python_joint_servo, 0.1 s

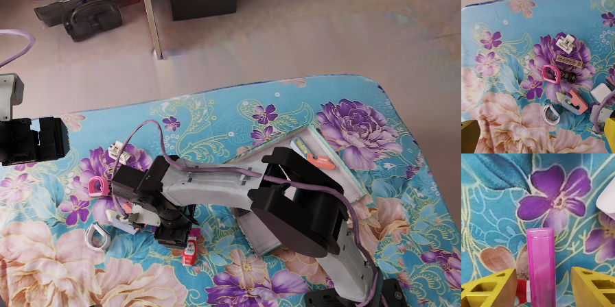R joints 59 121 89 -58 0 -14, 203 86 27, 0 -1 -100, 96 -28 1, 40. L joints 12 77 99 -84 5 11, 276 295 314, 48 2 -88, 1 -100 -2, 94. Camera -81 19 808, 51 -8 -86, -15 -99 0
right.servo_j([1.031, 2.112, 1.547, -1.012, 0.006, -0.252])
right.gripper.move(0.040)
left.servo_j([0.216, 1.353, 1.735, -1.462, 0.086, 0.189])
left.gripper.move(0.094)

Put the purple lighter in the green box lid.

right.servo_j([1.031, 2.119, 1.526, -0.989, 0.000, -0.256])
